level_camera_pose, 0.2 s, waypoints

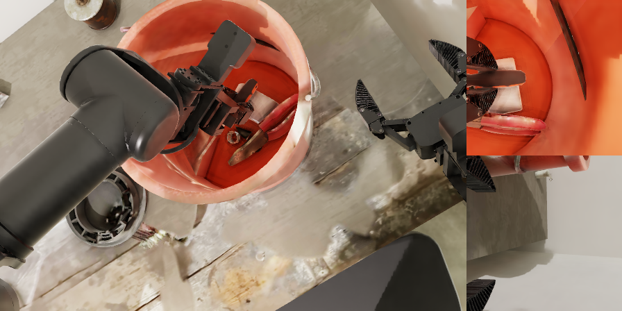R 51 707 219, -44 27 86, 89 -1 46, 105. L -202 782 183, 12 97 22, 77 5 -64, 23. Camera 855, -26 96 11, 97 26 0
R513677305456527586589499546105 L449696296512597522577505436023

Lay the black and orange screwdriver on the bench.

L450693295512597521577504436000
